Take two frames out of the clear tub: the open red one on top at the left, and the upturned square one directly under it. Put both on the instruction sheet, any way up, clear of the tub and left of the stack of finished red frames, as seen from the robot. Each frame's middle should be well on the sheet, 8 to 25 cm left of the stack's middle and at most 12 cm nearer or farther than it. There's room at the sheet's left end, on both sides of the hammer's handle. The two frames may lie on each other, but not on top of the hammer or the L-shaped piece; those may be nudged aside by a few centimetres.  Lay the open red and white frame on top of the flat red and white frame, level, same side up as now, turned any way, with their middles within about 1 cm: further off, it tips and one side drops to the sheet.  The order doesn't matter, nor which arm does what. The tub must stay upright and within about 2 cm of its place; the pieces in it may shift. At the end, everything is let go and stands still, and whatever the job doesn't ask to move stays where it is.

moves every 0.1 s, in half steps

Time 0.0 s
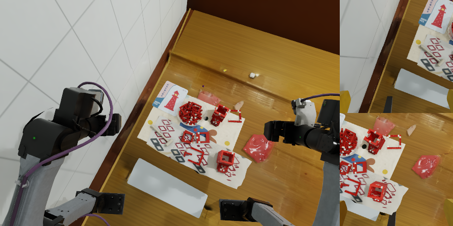C569 R592653301500588547600502496093 L442651307503588548600499496093

R502526514496500501492
R504552528494500500492
R506572542492500500500
R510574555493502498491
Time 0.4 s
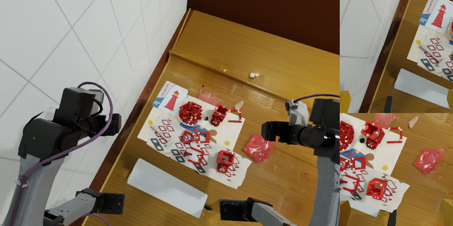C569 R592662303498592540600504496083 L442651307503588548600499496093

R510570562497500497491
R510566562499502496500
R512566561499502496492
R510568562499504496492
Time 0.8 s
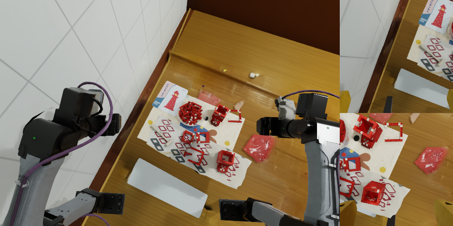C569 R593674310498594534600503497071 L442651307503588548600499496093

R510568562497504497500
R509570560497504497492
R511572559497502497492
R511572557497502497500
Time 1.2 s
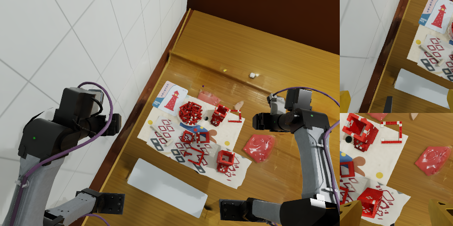C569 R595687317498596529600503497062 L442651307503588548600499496093

R508574556494502495492
R506576557494502495492
R507576554494504495500
R507576554495504497491
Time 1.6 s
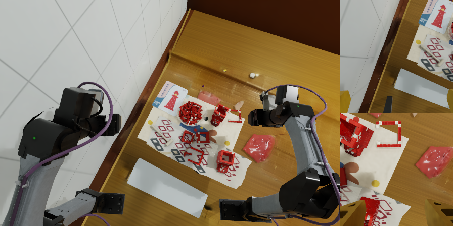C569 R595699324498597524600503497052 L442651307503588548600499496093

R509576554493504498492
R507574554493504498500
R509570558494502495492
R509562566498502494492
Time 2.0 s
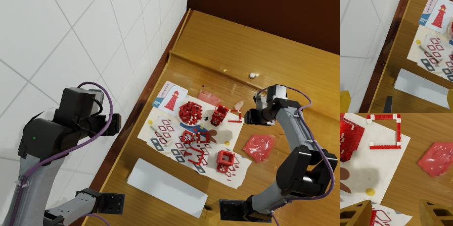C569 R596714329497599515600503496041 L442651307503588548600499496093

R509558568500502494500
R509560568499502496492
R508564564497502497492
R509562560494504495495
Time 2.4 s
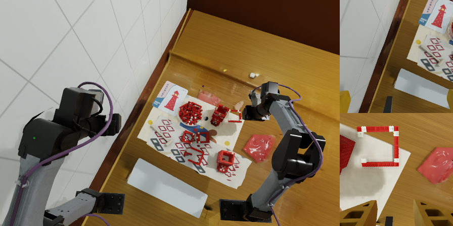C569 R598726337497599512600503496031 L442651307503588548600499496093

R505542544496504495500
R502534537499502496492
R503528532499502496492
R504530534499502496500
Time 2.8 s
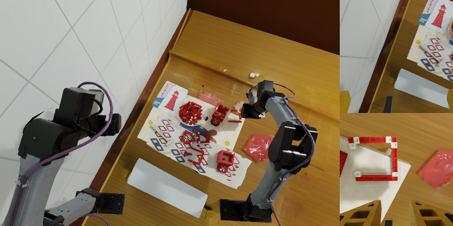C569 R598732342498599510600502496023 L442651307503588548600499496093

R503530530
R502528522497502497500
R500520521
R500518523497502497500
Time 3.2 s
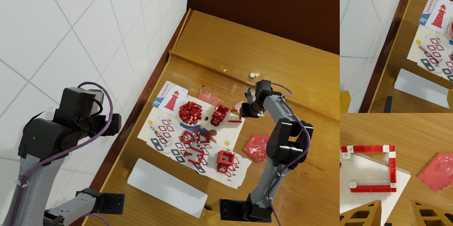C569 R599736344498600509600502496023 L442651307503588548600499496093

R500516521
R501518516
R499520511495502497500
R498514507495502497500
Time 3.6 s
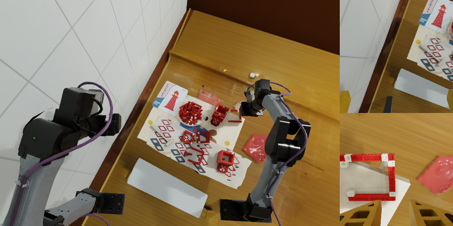C569 R599738347498600509600502496023 L442651307503588548600499496093

R497510505495502497500
R499506502
R499504504
R499504504
R499506502
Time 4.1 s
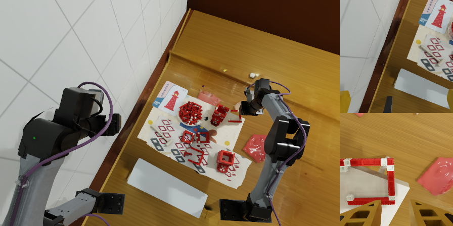C569 R599739348499600510600502496023 L442651307503588548600499496093

R497506497
R496506493494502500500
R498502492
R500500494
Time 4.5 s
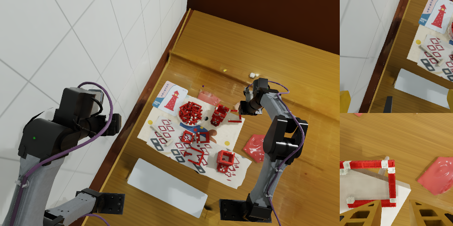C569 R599739348500600508600501495023 L442651307503588548600499496093

R500500494
R501500496
hold
hold
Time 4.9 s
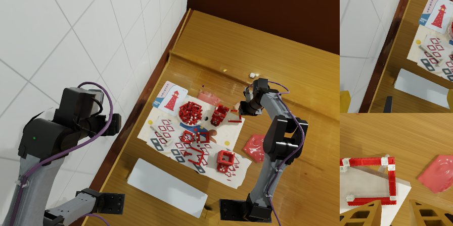C569 R599739347499600507600501495023 L442651307503588548600499496093

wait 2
R496516499
R493530498502498499500
R493538496
R493544496
R494544500
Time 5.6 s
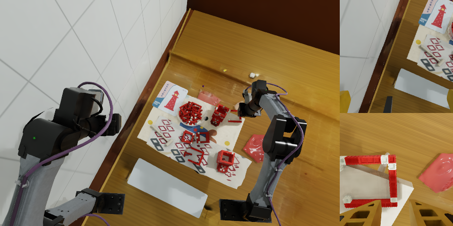C569 R598743346499600505600501495023 L442651307503588548600499496093

R495540506
R495534506
R497532505
R497530503
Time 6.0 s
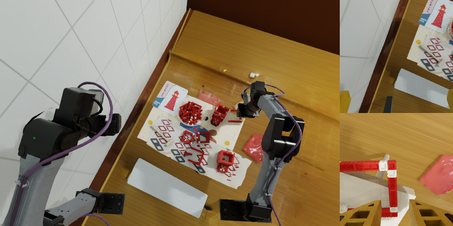C569 R598746347499600506600501495023 L442651307503588548600499496093

R496530501
R496530501
R496526501
R496524501
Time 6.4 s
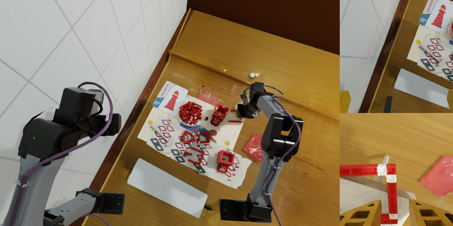C569 R598748347499600506600501495023 L442651307503588548600499496093

R496520501
R496518501
R496516499502498499495
R496516499502498499495
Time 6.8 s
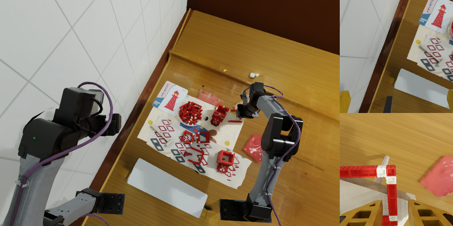C569 R598748347499600506600501495020 L442651307503588548600499496093

R496516499502498499490
R496516499502498499490
R496514499502498499492
R498512499502500499495
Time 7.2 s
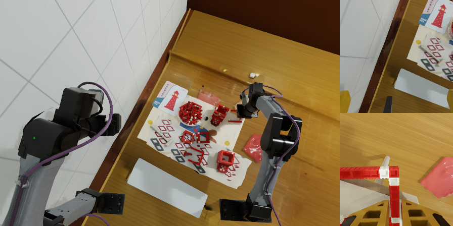C569 R598749347499600506600501496005 L442651307503588548600499496093

R501510498502500499495
R499512498
R497512497
R497512497
R497510497
R499510496
R497512497
R497510497
R499510496
R497512497
R497510497
R497510497
R499512496
R497502497
R497492497
R497488497
R497484497
R497484497501500502523
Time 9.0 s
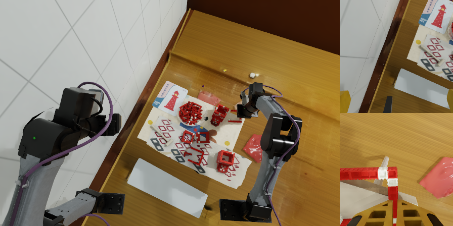C569 R598749347500600507600500496004 L442651307503588548600499496093

R497484497501500502523
R497486497501500502514
R496484499
R496484499
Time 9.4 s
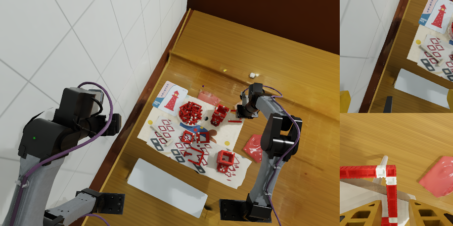C569 R598749347501600506600500496022 L442651307503588548600499496093

R496482501
R497488505
R498492509
R499494511
R498498509
R498502509
R498504509
R498506509
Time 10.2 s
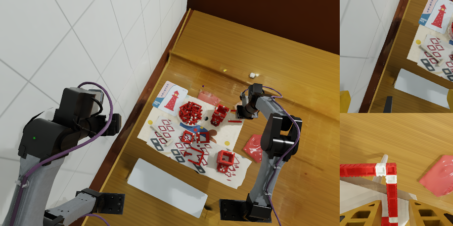C569 R598750346501600505600500496022 L442651307503588548600499496093

R498506509
R498506507
R497506505
R497506505
R497506505
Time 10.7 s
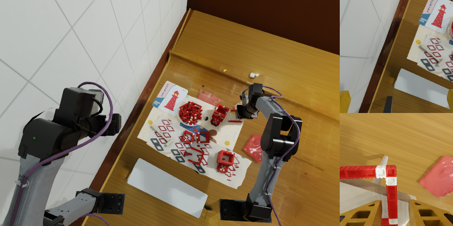C569 R598750347501600506600500496022 L442651307503588548600499496093

R497506503
R499506502
R498506501
R499506498
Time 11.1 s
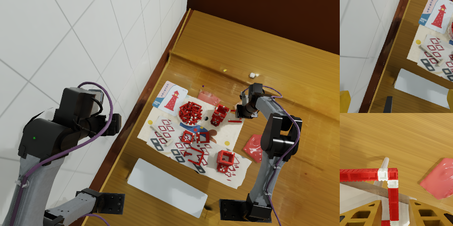C569 R598750347500600507600500496022 L442651307503588548600499496093

R499506498
R501506498
R501506498
R501506498
R501506498
R501504498
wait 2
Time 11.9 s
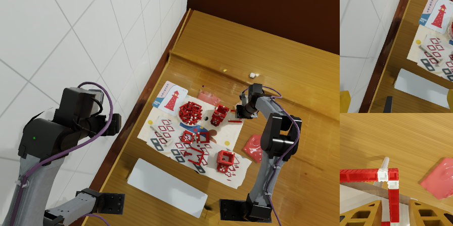C569 R598750347500600507600501496022 L442651307503588548600499496093

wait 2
R500500500500500500495
R500500500500500500495
R500500500500500500490
R500500500500500500491
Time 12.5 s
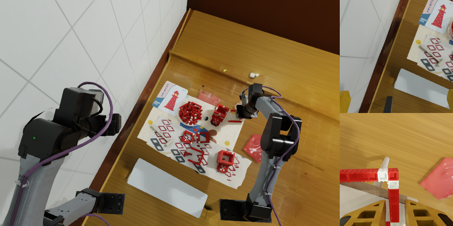C569 R598750347500600507600501496012 L442651307503588548600499496093

R500500500500500500493
R500500500500500500495
R500500500500500500495
R500500500500500500495
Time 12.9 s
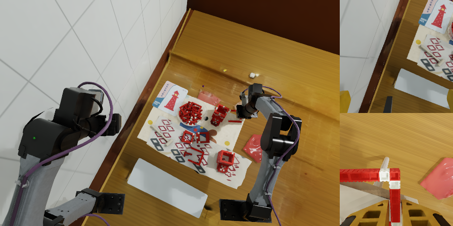C569 R598750347500600507600501496008 L442651307503588548600499496093

R500500500500500500495
R500496500500500500505
R500490500
R500474500504500499500
R500458500506500498500
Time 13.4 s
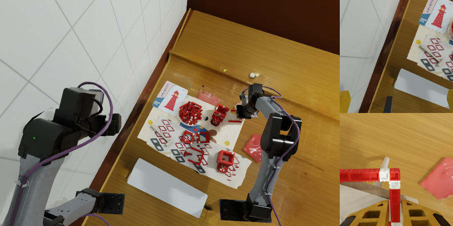C569 R598750347500600507600501496008 L442651307503588548600499496093

R516424483
R530390466504502499500
R537362454504502499500
R546348449504504499500
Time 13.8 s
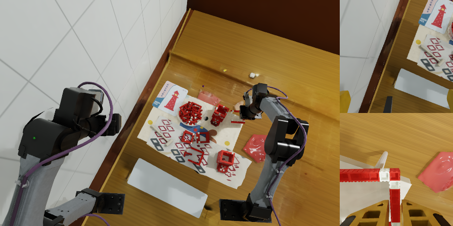C569 R601741343500600508600501494008 L442651307503588548600499496093

R531374428502506499500
R511408409496506501500
R495444420492502500500
R484466423496504501500
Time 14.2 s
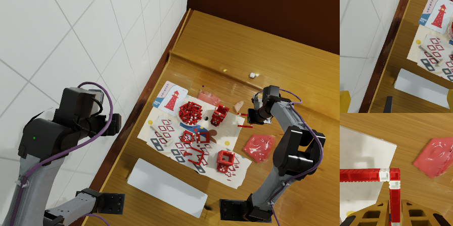C569 R603731332500600506600501490008 L442651307503588548600499496093

R481478426500508500500
R474480420504512499500
R466476441512516497500
R457474459517516495500
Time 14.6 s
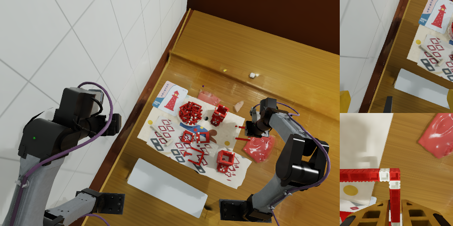C569 R598733315498600499599502485008 L442651307503588548600499496093

R453476474517514495500
R442476486517514495500
R435476492517516493500
R438474495515514494500
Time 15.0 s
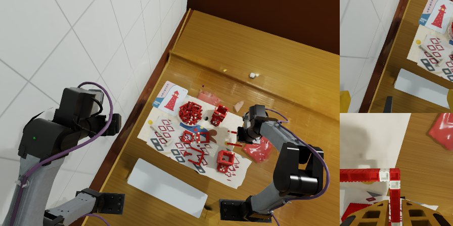C569 R586734309499600501598502482008 L442651307503588548600499496093

R432470503515514496500
R432470509513516494500
R426470511513518494500
R422470510513518494500
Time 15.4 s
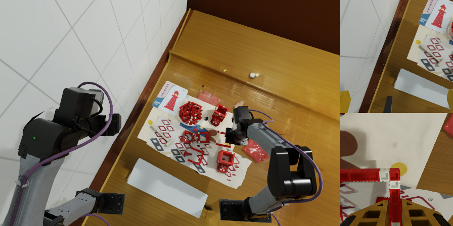C569 R573734308499600501598502479008 L442651307503588548600499496093

R422470512513518494500
R425468516513518494500
R432478524513518494500
R441484532513518494500
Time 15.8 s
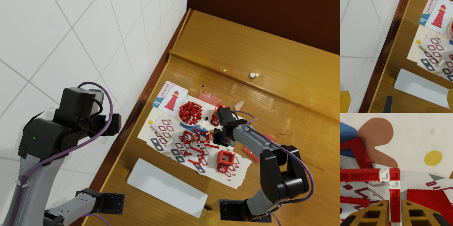C569 R559733308499600503597502475008 L442651307503588548600499496093

R461490532511516495500
R474504526508514493500
R483508526508510493500
R483508528510506493500
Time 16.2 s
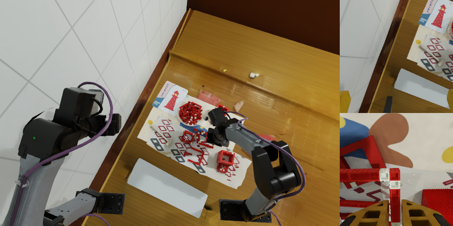C569 R554736308500600501596500471008 L442651307503588548600499496093

R486498529511504495500
R491496532513504494500
R493494533513504496500
R494498531511502495500
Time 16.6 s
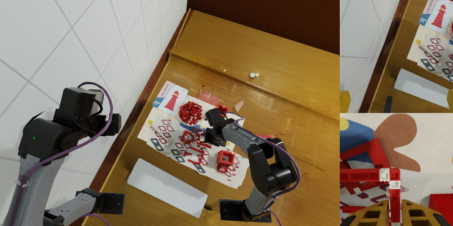C569 R552739309500600502595500469008 L442651307503588548600499496093

R491500528511502495500
R491500528511502495500
R491500528511502495500
R495494526511502495500
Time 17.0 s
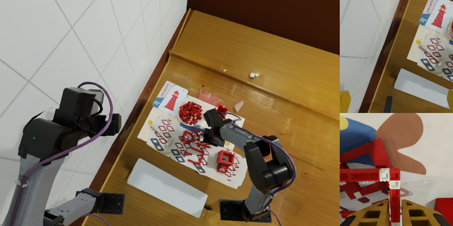C569 R551741309500600502595500469008 L442651307503588548600499496093

R498490528511502495500
R500484527511502495500
R499484525511500495500
R501484525511500495500
